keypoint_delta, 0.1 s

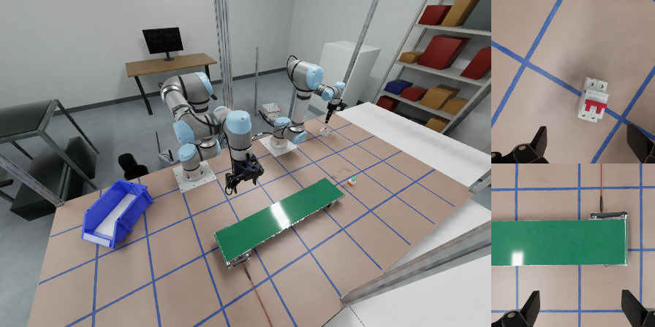R -3 594 455, 6 99 -9, -88 1 -47, 88. L 702 820 1353, 0 100 0, -49 0 -87, 88. Camera 953, 0 70 71, 100 0 0

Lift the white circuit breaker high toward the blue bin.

L497569489482501513518501487
